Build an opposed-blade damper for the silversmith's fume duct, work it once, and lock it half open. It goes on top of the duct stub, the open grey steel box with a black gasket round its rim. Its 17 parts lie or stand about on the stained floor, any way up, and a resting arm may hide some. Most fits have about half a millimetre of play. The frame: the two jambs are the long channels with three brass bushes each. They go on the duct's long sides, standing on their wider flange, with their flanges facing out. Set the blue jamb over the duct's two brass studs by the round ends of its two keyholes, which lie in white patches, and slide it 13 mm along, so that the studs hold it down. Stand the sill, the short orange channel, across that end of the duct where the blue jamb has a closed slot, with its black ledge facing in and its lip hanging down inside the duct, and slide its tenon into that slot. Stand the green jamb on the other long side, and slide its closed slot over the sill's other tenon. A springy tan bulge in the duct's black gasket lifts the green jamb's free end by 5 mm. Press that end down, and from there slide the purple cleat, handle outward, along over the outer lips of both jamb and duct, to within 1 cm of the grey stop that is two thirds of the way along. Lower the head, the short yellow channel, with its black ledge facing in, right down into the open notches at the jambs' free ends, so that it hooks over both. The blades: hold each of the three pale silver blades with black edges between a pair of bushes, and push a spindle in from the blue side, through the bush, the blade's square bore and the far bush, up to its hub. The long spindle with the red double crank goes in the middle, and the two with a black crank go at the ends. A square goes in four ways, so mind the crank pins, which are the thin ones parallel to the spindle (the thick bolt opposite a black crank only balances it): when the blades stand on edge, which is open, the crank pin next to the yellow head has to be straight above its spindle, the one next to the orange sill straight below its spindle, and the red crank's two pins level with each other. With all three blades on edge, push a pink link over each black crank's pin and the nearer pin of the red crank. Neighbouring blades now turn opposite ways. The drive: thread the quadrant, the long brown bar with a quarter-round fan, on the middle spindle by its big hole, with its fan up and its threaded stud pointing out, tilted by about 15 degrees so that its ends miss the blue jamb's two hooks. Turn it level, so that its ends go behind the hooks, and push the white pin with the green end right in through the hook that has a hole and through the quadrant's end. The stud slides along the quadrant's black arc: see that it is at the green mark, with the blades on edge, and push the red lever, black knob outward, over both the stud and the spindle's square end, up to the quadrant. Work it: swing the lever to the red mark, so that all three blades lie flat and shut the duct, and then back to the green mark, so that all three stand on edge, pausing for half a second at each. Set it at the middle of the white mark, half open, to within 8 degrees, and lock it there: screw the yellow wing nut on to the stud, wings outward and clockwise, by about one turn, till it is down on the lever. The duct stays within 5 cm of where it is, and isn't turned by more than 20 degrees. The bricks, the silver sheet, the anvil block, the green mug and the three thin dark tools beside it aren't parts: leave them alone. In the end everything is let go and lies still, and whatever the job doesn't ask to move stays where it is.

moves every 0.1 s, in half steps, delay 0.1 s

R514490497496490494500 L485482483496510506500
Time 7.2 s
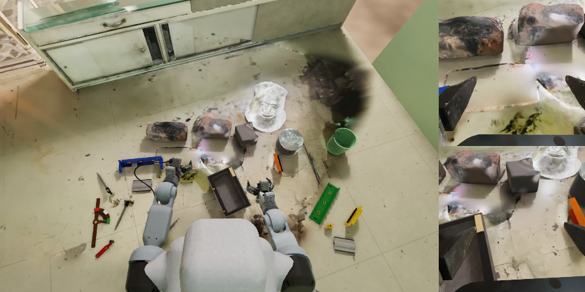C565 R562817348490558580599500513102e596760201 L460822379514560579599498483102e432774229

R527482492491482489500 L471462464491520513500
R538472497493482487500 L463450463493520513500
R532472496493480487500 L467446462493520513500
R534472493491478487500e595448533 L467452456491522515500e300376534
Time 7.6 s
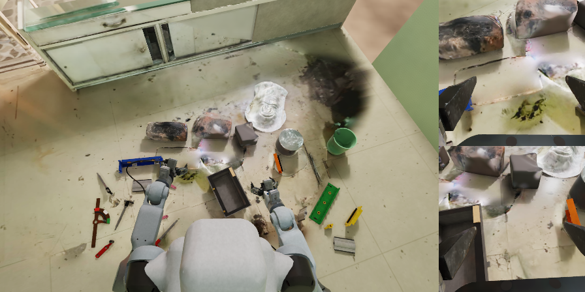C565 R567814346484565574596494526102e607755203 L454814371520566572596503471102e415765230

R536472495491480487500e597442537 L465454461491524519500
R536472497493480485500 L475454460491524515500
R532472494491480487500 L471452458491524515500
R534474495491482487500e579428540 L469452462493524515500
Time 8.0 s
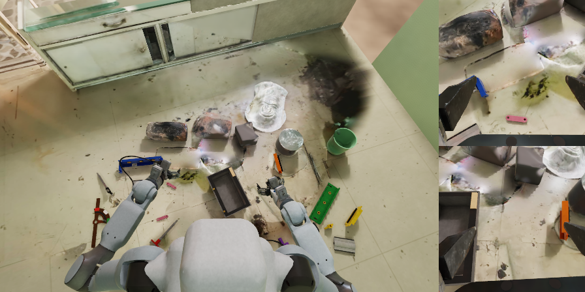C565 R574810344480572567591488541102e623744210 L447805363523573564589511455102e386741235

R534472495491480487500e586412548 L469456458491524515500
R536474493491476485500 L465454457489524515500e433356521
R532476494493480487500 L469458464491520513500e446358526
R538478493491480487500e560398548 L465462465491522515500
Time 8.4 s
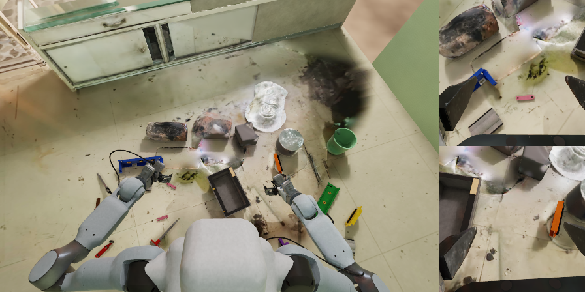C565 R580805343478578559582483554102e637727219 L440796355525580555579516441102e374714239

R539476489489476485500e563374559 L465462457489526515500
R540478497493480485500 L468466470491520515500
R533480491489480487500 L465470469489522517500e512324553
R539476487487476485500e523406542 L463466459487526515500
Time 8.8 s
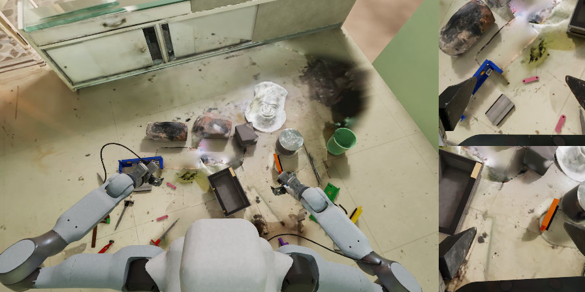C565 R586801340476584548571481568102e646709227 L434790347526586545567517428102e371683246

R536476499493484487500e517426533 L460470473491520515500
R536478495491482487500 L462474473491520515500
R541476485487474485500 L457468465489526517500
R534476501493484488500 L465472483493518513500e529430508
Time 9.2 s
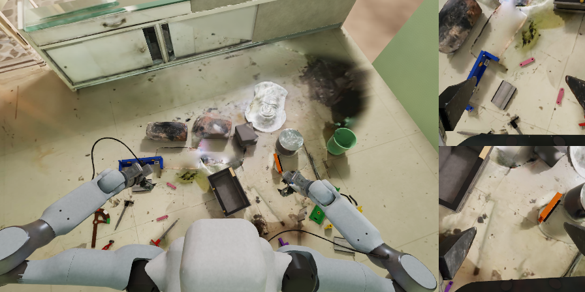C565 R594796337478590538556480580102e648699232 L426783341523591534551518416102e376660251

R534476499493484488500 L462476481491518513500e529442510
R541474487487474483500 L456472471487526517500
R552464494488472481500 L442464476488530521500
R550462494486472481500 L444468478486532521500
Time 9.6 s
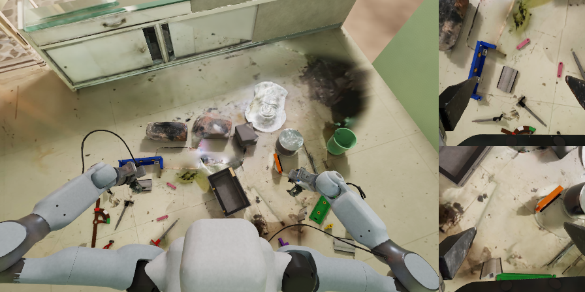C565 R602791335483595527540481590102e649696235 L418777335518596523533516407102e383647253

R550464492486472481500 L444474482486532521500
R552464496486470481500 L445476486487530519500
R552464492486470481500 L445480488487530519500
R552462494488472481500 L445482490486530521500
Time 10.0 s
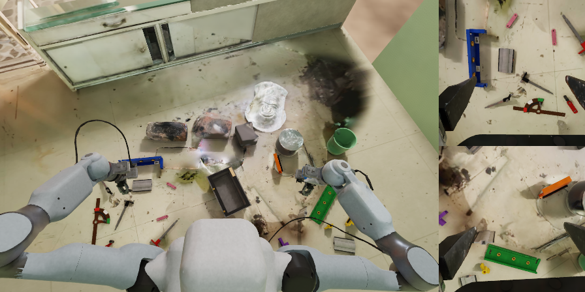C565 R612784332492599514517488598102e649691240 L407772331508599510509509401102e389638257

R550462494487472483500 L447486492486530521500
R550462494486470481500 L448486496485530519500e518488527
R552462494488470481500 L454490496487528517500e514494523
R548464492486470481500 L458490501489524515500
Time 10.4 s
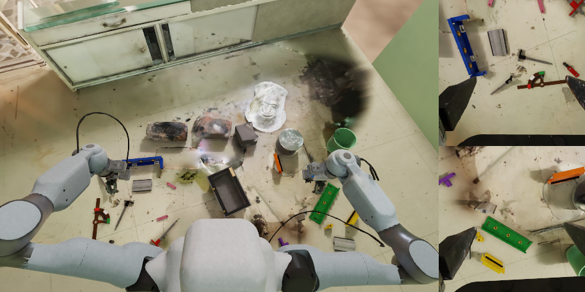C565 R622777329503600503494497600102e649687244 L396770330495600500487499401102e394634263

R550464492486472481500 L464492499491522515500
R546466494489474483500 L468494500493518513500
R530478496493484488500 L484498497494510506500
R524480498493486490500 L486498499496508504500
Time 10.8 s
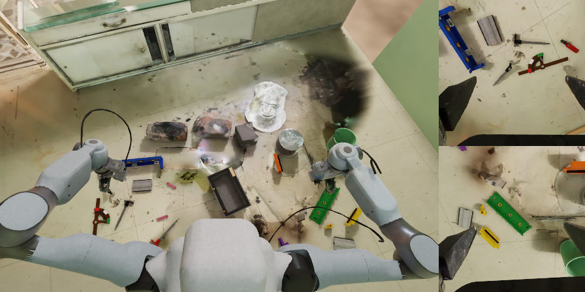C565 R630771328514599496478507597102e648682248 L391769329487599495476492403102e396633266

R526484494491484491500 L486496499496508504500
R526482494493486490500 L488496499496508506500
R522486494493490492500 L490498499496506504500
R516490495496492494500 L494500498
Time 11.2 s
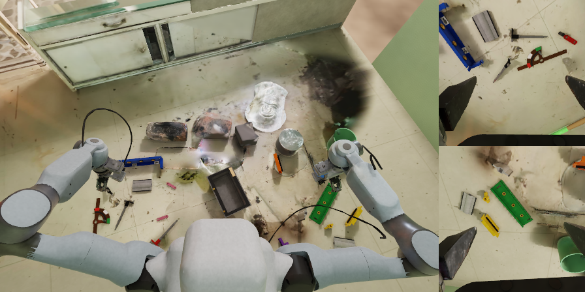C565 R635768327520598493469513594102e647676250 L388768329484599494471489405102e398632268

R508496497 L490498499496506504500
Re492466505 L486498497496510506500
Re489456509 L488498499496508504500
R504498500 L490498499496506504500
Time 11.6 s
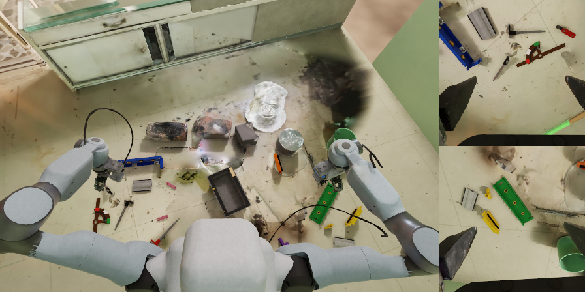C565 R636768327522597493467514593102e647672251 L386768329481598493467487407102e398632269

R502500498 L486496499496508506500
L492498499498506504500
Re490470505
Re490470507
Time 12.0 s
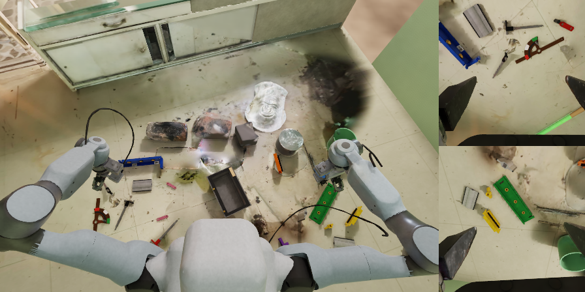C565 R635768327521597493467514593102e646670251 L385767329478597492464485408102e399631270

R504498500
hold
hold
R470500504503504510500 L528502502501496490500
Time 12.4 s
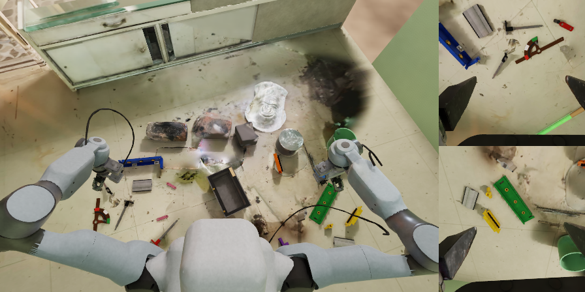C565 R636768327522597492467515593102e645667251 L385768329478597492464485408102e399632269

R442502506504510522500 L559502505502490480500
R429502510504512526500e492478505 L573502508502488474500
R431502511504512526500e488468507 L573502508504490474500
R438502509504510522500 L571502509504490474500
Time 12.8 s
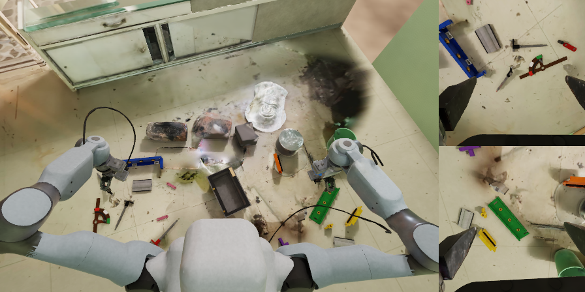C565 R622768328504600494472507596102e645666252 L397768330494600493469491405102e396634267

R436504507504510524500 L575502508504490474500
R428504508504510526500e500496498 L573502508504490474500e466530481
R429502510504512526500e498492500 L573502506504490474500e464534479
R436502505504510522500 L573502506504490474500
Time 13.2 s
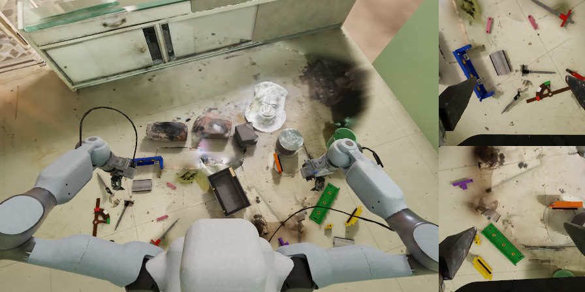C565 R608769330486599497479500598102e645666251 L412769331513599496475499403102e391638264

R438504505504510522500 L569500507504490476500
R440504507504510522500 L561500507502490478500
R446502508504508520500e502506498 L557500506502492480500
R452502506503506516500e500502500 L549502506503492484500
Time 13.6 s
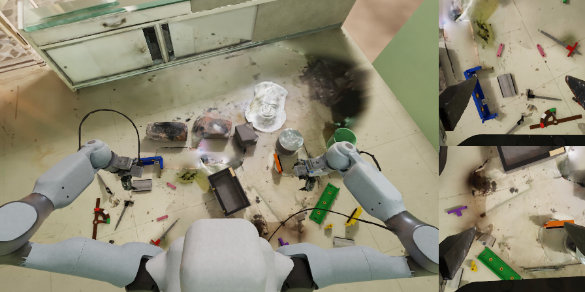C565 R595769331471596501487495599102e646669250 L424769332529596499482504402102e387643262

R460502501501506514500 L544502503503494484500
R464502501501506512500 L538500503501496486500
R468502504503506510500 L534500501501496488500
R480500504503502508500 L522500502501496492500e487518493
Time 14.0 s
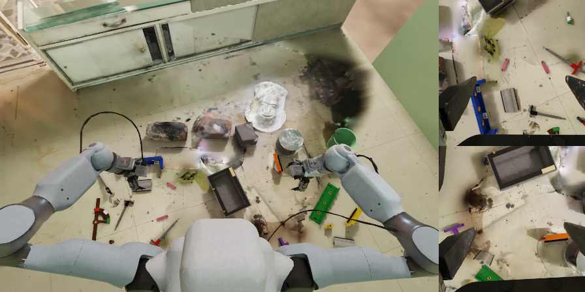C565 R588770332463593504491493599102e646670250 L432769333537593501486507401102e384646261

R482500501501502508500 L520500500502496494500e487518493
R482500503500504506500 L520498502502498494500
R486500503 L516498503502500494500
R486500501500502504500 L516500503500498494500
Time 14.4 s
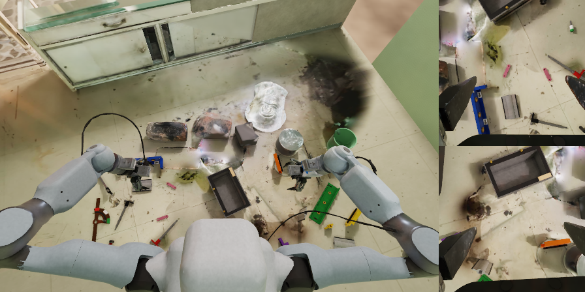C565 R585770332460592504493492599102e647672250 L435770333540591503488508401102e383649260

R484500501500502506500 L516500503500496494500
R486500503500502506500 L512500503502498494500
R486500503502502506500 L514500501502498494500
R486500503502502506500 L516500501502498494500
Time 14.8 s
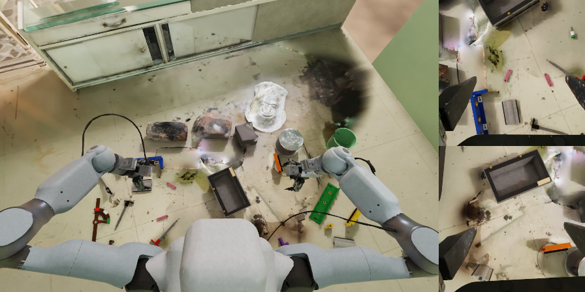C565 R583770332457590505495491599102e647673250 L437770333544590504490509401102e382650260

R490500501 L512498501
R494500500 L506498502
L504498502
L504498502
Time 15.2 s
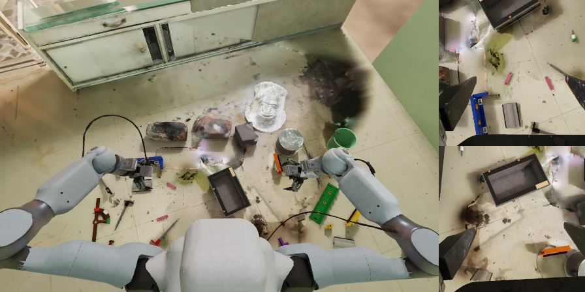C565 R582770332455589506495491599102e647673249 L439770333545589504491509401102e381651260

hold
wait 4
L490502505500498500500e498504496
L459506519504490504500e489516483
L414514535509482507500e477532466
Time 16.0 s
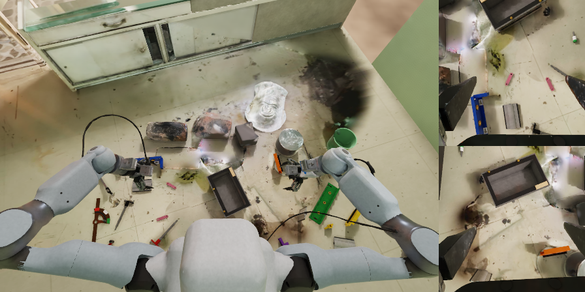C565 R581770332455589506495491599102e647673249 L436770335544589506493510401102e380654258

L373524546511474509500e468550452
L341540546511466509500e464572445
L322562538509460511500e461594443
L319590524505460512500e466614448
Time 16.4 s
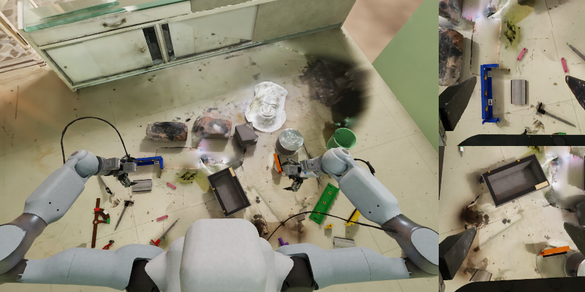C565 R581770332455589506495491599102e647673249 L407779343535591522514518403102e374668249

L332620509501462510500e473632462
L356650499497464510500e483646481
L393674494491470511500e496654506
L436686503487478511500e511656535
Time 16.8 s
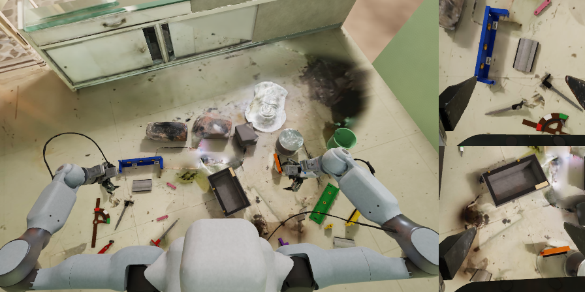C565 R581770332455589506495491599102e647673249 L379808344521594526534518408102e371695246

L475688516483488513500e527650564
L509674533483500517500e543636589
L529646558486508521500e557612608
L538614579488514527500e568588623
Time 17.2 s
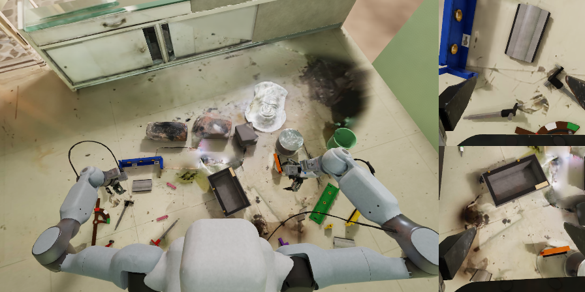C565 R581770332455589506495491599102e647673249 L380844350509598516534512407102e378722261

L536576600491518533500e574562629
L533538614495522535500e578538626
L522504623501522536500e575518615
L511480619503520536500e570502599
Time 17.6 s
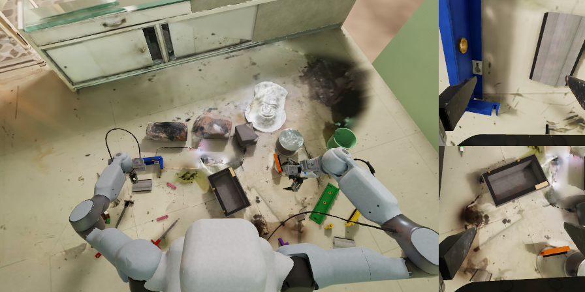C565 R581770332455589506495491599102e647673249 L388855371488598513516514402102e392732284

L504466606504516532500e560494582
L500464582506512524500e545490559
L494474547503506514500e525490532
L491488519500502506500e511496513
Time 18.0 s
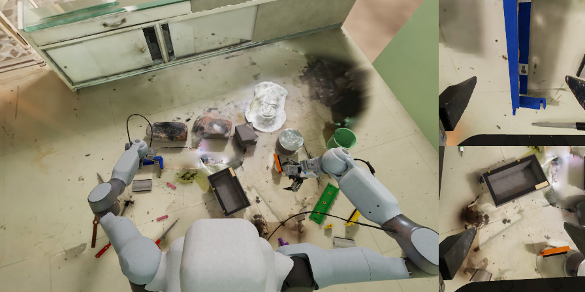C565 R581770332455589506495491599102e647673249 L390849388473595518504519402102e401732297

L490496503
L494498498
L496500498
L496500498
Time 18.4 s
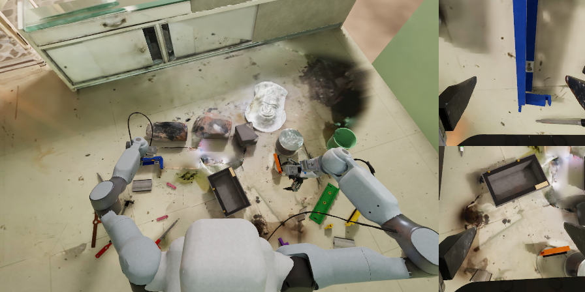C565 R581770332455589506495491599102e647673249 L389849389473595518503519402102e402732298

L496500498
hold
hold
L496514500500500500460
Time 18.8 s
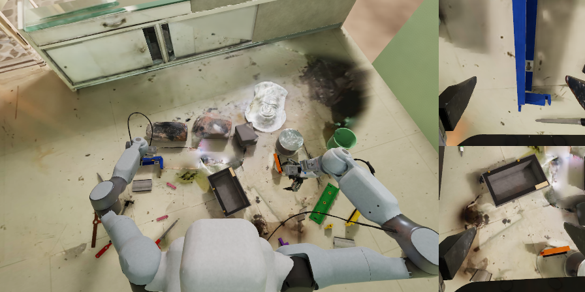C565 R581770332455589506495491599102e647673249 L389849389472595517503519402102e403733298

L494530502500500500460
L492538501500500500460
L490534501500498500460
L490518501500498500470
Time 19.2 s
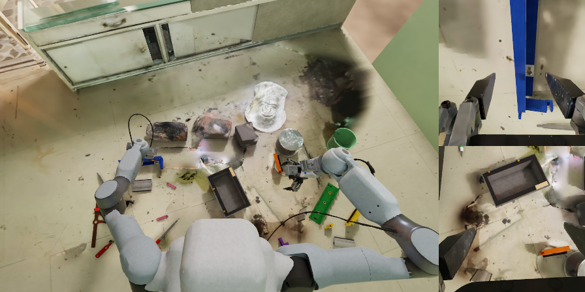C565 R581770332455589506495491599102e647673249 L388855389473595517503519402049e407735300

L494514502500498500482
L494516504500500500494
L498514502
L494512500
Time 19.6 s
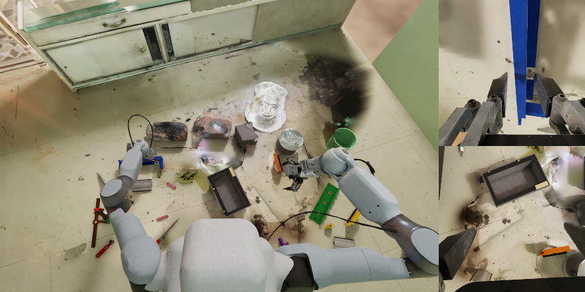C565 R581770332455589506495491599102e647673249 L388858390473595517503519402031e410737301

L492514503
L496512502
L494512500
L494512502
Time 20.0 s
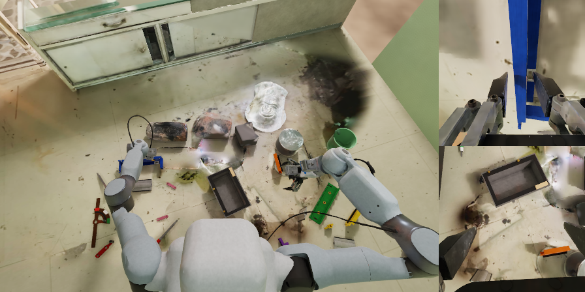C565 R581770332455589506495491599102e647673249 L386860390473595517503519402031e413738302

L498510500
L498504500
hold
hold
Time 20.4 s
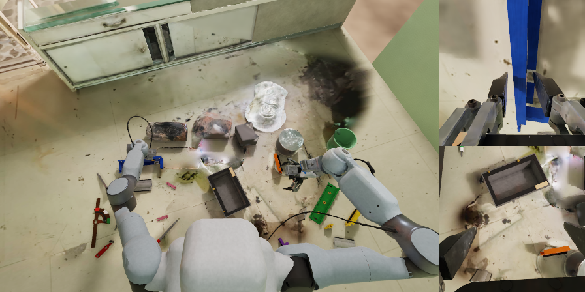C565 R581770332455589506495491599102e647673249 L386861390472595517503518402031e414738303

hold
L502500502502500500474
L502500502502500500474
L498500498500500500483
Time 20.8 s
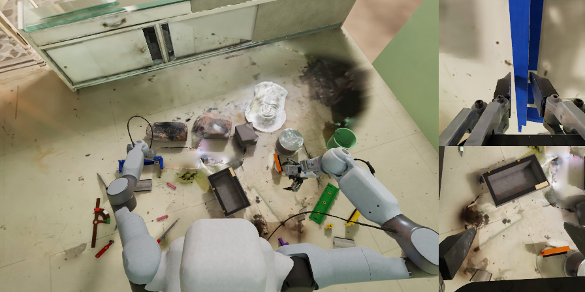C565 R581770332455589506495491599102e647673249 L387861391473595518503519402016e414738303

L496500498500500500490
L496500498500498500490
L498500498500498500490
hold
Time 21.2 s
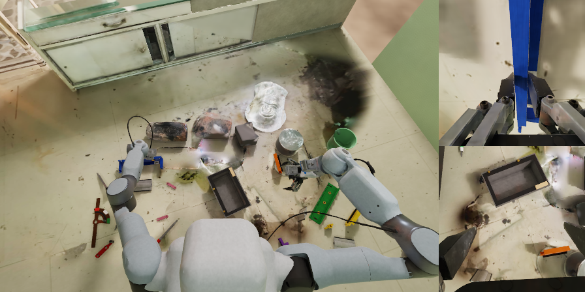C565 R581770332455589506495491599102e647673249 L387861391473595518504519402016e414738303

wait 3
L498490498
L498480498
L500458506
L507442513
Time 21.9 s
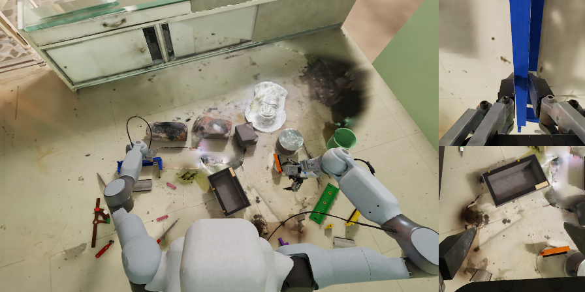C565 R581770332455589506495491599102e647673249 L385858388472595516505518402016e410736301

L510428519
L511426515
L511452515
L511478515
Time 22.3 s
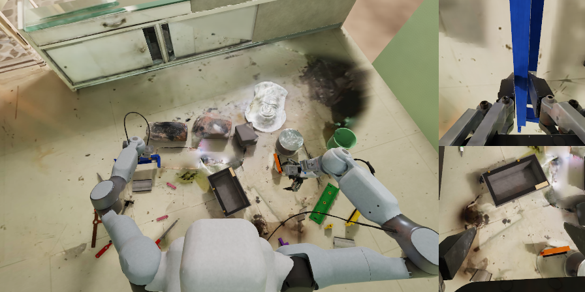C565 R581770332455589506495491599102e647673249 L385847389472595516505518402016e403732298

L509494509
L505494508
L505494508
L503494508
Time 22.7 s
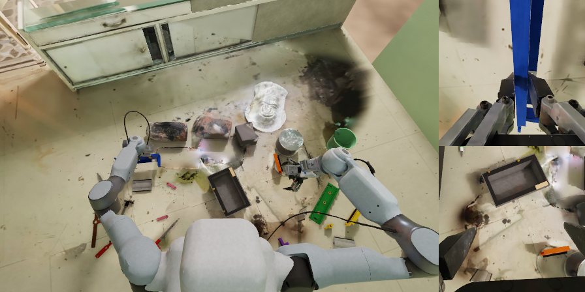C565 R581770332455589506495491599102e647673249 L386847389473595517504519402016e402731298

L501494508
L500496506
L500498504
hold
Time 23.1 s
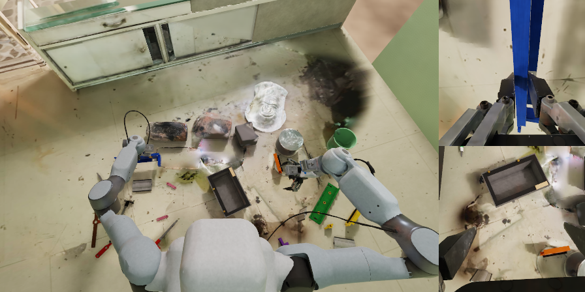C565 R581770332455589506495491599102e647673249 L386846390473595517504519402016e401730298

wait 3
L527496490498508500490
L552494476498516502490
L568494467496518500490
L571498462494518500490
L567494465496518500490
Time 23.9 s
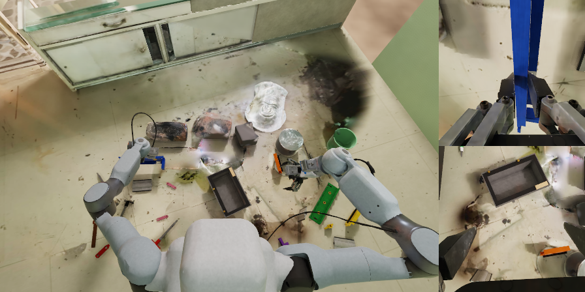C565 R581770332455589506495491599102e647673249 L397844386473595519493517402016e398729295

L567494463496520500490
L565496461496518500490
L567496463496518500490
L565496463494518500490
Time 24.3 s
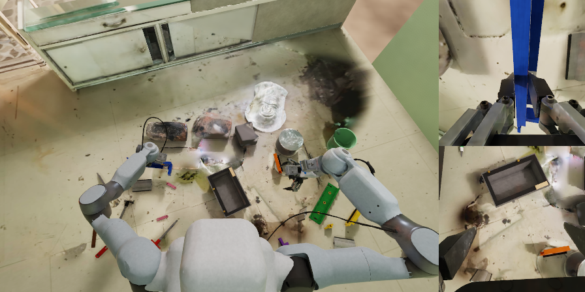C565 R581770332455589506495491599102e647673249 L409843380475595520481516403016e395728293

L563494463494518502490
L563492465496518502490
L565492465496518500490
L565492463496518500490
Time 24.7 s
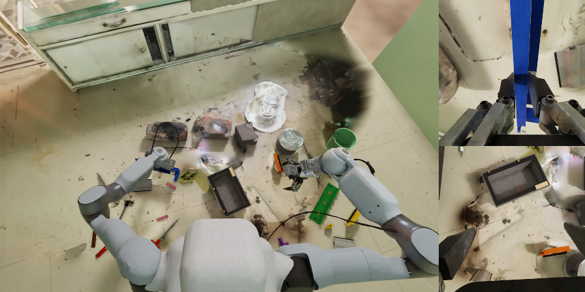C565 R581770332455589506495491599102e647673249 L422842373476595520468512406016e394727293

L563492465496518500490
L563492465496518500490
L563492465496518502490
L569492465496518500490
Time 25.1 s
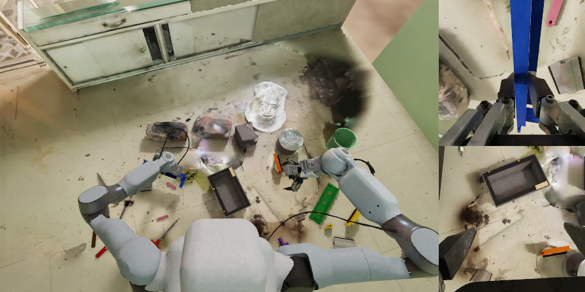C565 R581770332455589506495491599102e647673249 L433840367478595521457510410016e395727293

L571492464496518500490
L567492465496518500490e510514503
L567492465496518500490e512514505
L569494463496518500490
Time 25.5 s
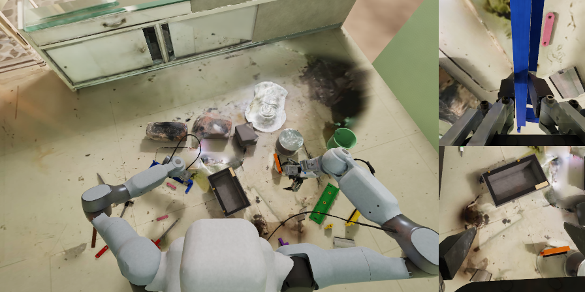C565 R581770332455589506495491599102e647673249 L446838361480595522446508416016e397728295

L569494463496518500490
L567494463496518500490
L565492463496518502490
L567492463496518502490
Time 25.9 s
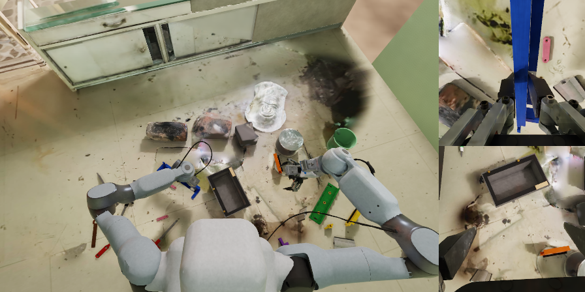C565 R581770332455589506495491599102e647673249 L459837355481596522436505423016e400729298

L567492465496518500490
L565492465496518500490
L563492463494518500490
L567492463494518500490
